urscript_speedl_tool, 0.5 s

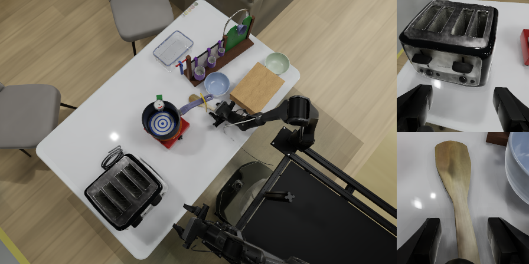R 88 1136 409, -58 63 52, 61 -8 79, 43. L -60 914 -90, -77 53 37, 48 9 88, 60. Camera 1154, 0 97 25, 100 0 0

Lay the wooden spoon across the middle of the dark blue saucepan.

speedl(in_tool([-0.005, -0.001, 0.002, 0.00, -0.02, 0.00]), a=5) # right
rq_move(128) # right
speedl(in_tool([0.000, 0.000, 0.000, 0.00, 0.00, 0.00]), a=5) # left
rq_move(77) # left
